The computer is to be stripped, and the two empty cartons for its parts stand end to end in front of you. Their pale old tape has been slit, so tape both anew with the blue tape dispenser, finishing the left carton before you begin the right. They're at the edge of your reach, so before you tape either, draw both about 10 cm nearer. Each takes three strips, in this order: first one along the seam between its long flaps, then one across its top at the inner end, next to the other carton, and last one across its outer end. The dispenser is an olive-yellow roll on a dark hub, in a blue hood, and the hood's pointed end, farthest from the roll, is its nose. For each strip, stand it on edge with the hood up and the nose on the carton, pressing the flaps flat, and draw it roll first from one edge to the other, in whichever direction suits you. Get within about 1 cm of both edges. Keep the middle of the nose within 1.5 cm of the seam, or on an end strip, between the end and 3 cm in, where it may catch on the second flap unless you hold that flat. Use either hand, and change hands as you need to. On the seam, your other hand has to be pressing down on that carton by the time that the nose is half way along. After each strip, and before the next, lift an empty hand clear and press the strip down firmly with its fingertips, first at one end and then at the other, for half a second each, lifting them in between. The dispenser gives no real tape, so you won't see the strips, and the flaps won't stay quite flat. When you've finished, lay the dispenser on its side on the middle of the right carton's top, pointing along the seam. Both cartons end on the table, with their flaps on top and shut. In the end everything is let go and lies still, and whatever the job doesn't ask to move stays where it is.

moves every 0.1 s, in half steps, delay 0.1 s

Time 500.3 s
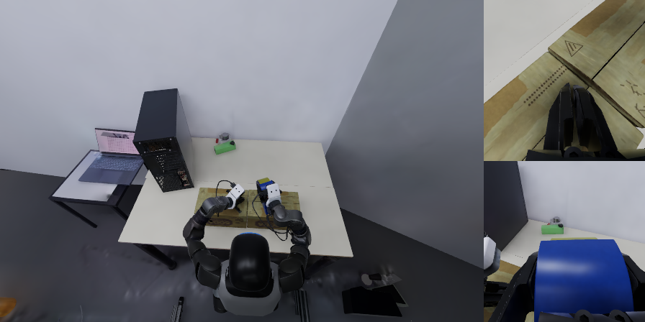C550 R523690370470511595595493531058e561710321 L501721371555564553566505425003e446703324

L418480498496484500500e438464463
R472504500500506500490 L391498501497478501500
R444508500500510500490 L400502497498482499500
R423512501500512500490 L396496499501480498500
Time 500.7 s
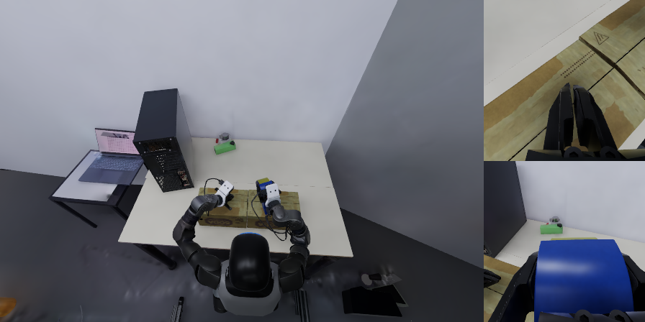C550 R518691369471512595595494530058e557710322 L484719371547567557575503434003e438697318

R425512502501516498490 L389490507504478498500
R425514502501518498490 L387488510504478498500
R425512502501518498490 L386488512504476498500
R425512502502516497490e427496506 L383488513505474499500
